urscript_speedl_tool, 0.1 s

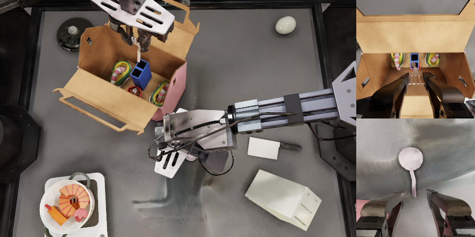R -18 648 85, -2 100 -1, -34 -1 -94, 30. L -91 486 282, -3 100 -5, 89 0 -47, 21. Camera 698, -1 97 24, 100 1 0

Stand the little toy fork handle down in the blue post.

speedl(in_tool([0.005, -0.002, 0.054, -0.01, 0.03, 0.00]), a=5) # right
rq_move(105) # right
speedl(in_tool([0.005, 0.009, 0.050, -0.05, 0.24, 0.00]), a=5) # left
rq_move(255) # left
